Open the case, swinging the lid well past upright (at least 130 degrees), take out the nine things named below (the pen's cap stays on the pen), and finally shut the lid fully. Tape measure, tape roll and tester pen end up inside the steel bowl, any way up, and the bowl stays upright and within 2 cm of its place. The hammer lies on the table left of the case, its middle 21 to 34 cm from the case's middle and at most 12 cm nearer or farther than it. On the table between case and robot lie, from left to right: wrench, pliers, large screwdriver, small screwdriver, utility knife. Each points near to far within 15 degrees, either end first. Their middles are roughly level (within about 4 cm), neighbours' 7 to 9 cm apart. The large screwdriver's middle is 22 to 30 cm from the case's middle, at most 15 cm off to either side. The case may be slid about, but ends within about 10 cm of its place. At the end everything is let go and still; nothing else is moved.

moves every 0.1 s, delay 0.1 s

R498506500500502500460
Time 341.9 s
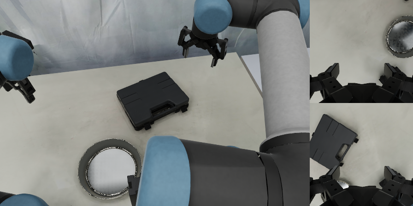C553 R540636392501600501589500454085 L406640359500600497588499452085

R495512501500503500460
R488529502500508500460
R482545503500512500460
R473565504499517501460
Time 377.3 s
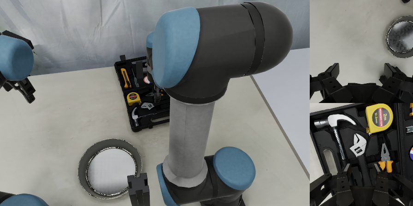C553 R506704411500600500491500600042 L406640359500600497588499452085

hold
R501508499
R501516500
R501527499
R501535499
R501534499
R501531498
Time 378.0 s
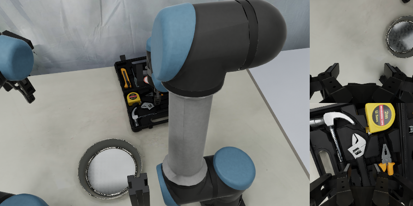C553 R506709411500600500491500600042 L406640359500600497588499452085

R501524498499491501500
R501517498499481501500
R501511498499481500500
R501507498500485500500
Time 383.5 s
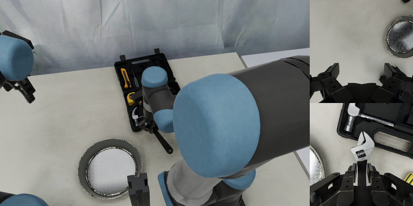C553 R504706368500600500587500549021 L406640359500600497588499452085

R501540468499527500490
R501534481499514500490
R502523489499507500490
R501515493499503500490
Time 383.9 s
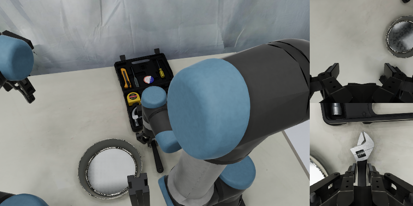C553 R504715359500600501597500523021 L406640359500600497588499452085

R501509495
R501505496
R501504497
R501503497
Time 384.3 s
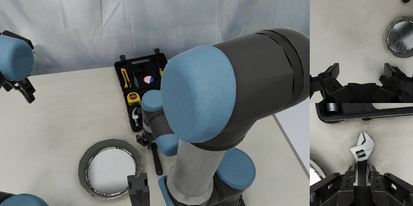C553 R504718358500600501598500521021 L406640359500600497588499452085

R501502497
R501501498
hold
hold
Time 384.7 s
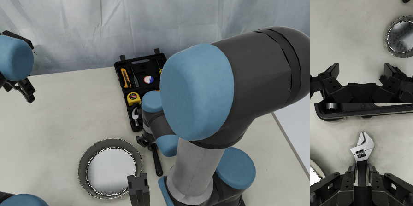C553 R504718358500600500598500521021 L406640359500600497588499452085

hold
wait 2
R500500501500500500516
R500499501500500500516
R499499501501500500516
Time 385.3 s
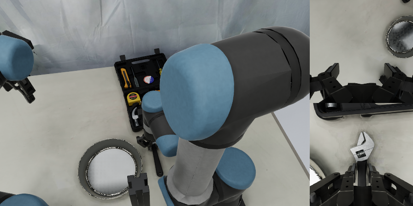C553 R504719357500600499598500521021 L406640359500600497588499452085

R499499501501500500516
R499500501501500500509
hold
hold
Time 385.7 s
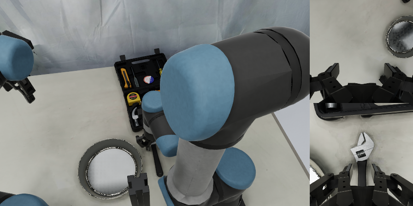C553 R504718358500600500598500521037 L406640359500600497588499452085

hold
hold
hold
hold
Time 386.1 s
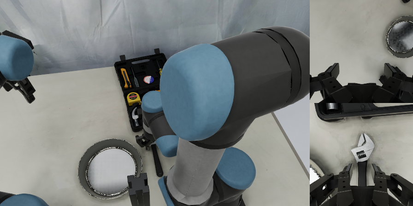C553 R504718358500600500598500521037 L406640359500600497588499452085

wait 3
R501493500
R500486500
R500473505500496500500
R500462511500493500500
R500460533501478500500
R500461554502464501500
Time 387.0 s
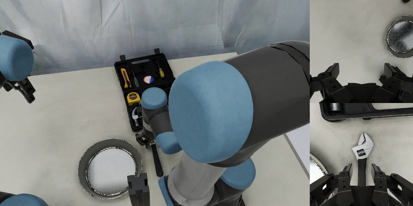C553 R504714358500600500597500524037 L406640359500600497588499452085

R500470577503447500500
R500479594504435500500
R500486605505427500500
R500491611505423499500
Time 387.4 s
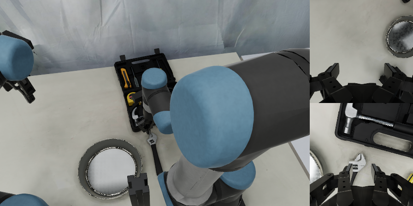C553 R503706374500600502581499559037 L406640359500600497588499452085

R500494615505421498500
R500495618505420497500
R500496611505425497500
R500497603505430497500
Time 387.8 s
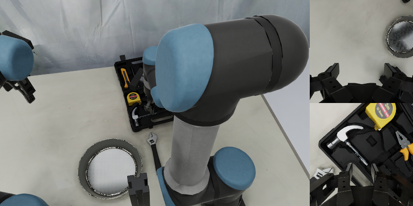C553 R503705399499600505531496595037 L406640359500600497588499452085

R500498583504444497500
R501498563503457498500
R501499541502473499500
R501499525501484499500
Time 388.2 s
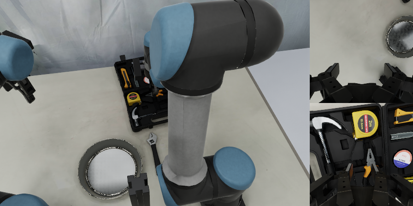C553 R503704420498600507482492598037 L406640359500600497588499452085

R501499514501492500500
R501499507501496500500
R501499504
R501499503
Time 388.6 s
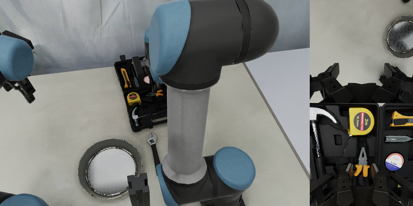C553 R503704424498600508472492596037 L406640359500600497588499452085

R500499503
R500499502
hold
hold
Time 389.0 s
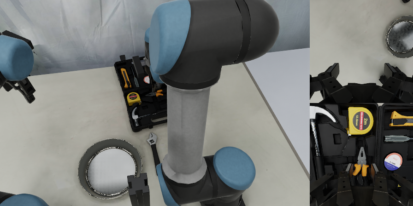C553 R503704425498600508471491595037 L406640359500600497588499452085

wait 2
R500507500
R500514499
R500524499
R500533498
R500533498
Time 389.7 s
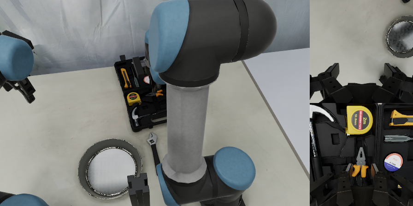C553 R503706425497600509471491595037 L406640359500600497588499452085

R500530498
R500521498
R500514497
R500508497
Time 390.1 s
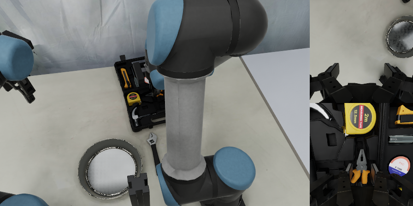C553 R503713426497600509471491595037 L406640359500600497588499452085

R500505497
R500503497
R500503497
R500502497
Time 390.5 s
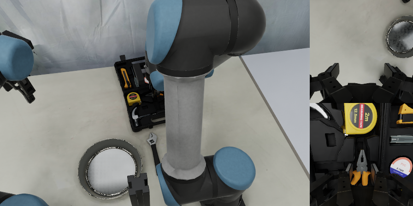C553 R503714426497600509471491595037 L406640359500600497588499452085

R500502498
hold
hold
hold
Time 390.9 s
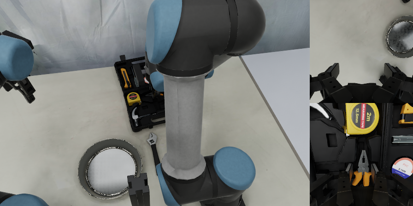C553 R503715425497600508471491595037 L406640359500600497588499452085

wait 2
R498499500
R496499499
R496500499
R497501500
R498503500
R499505501
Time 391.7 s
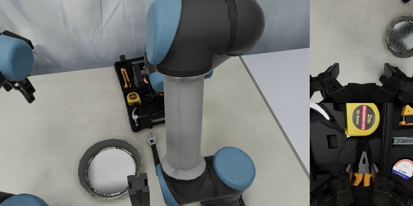C553 R502715424498600508471491595037 L406640359500600497588499452085

R499505501
R500505501
R500504501
R500502500
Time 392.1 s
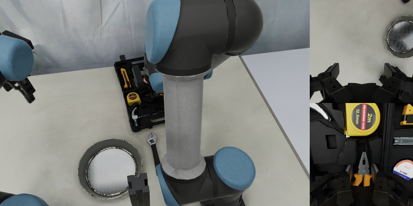C553 R502716425498600509471491595037 L406640359500600497588499452085

hold
hold
hold
R500500501500500500463
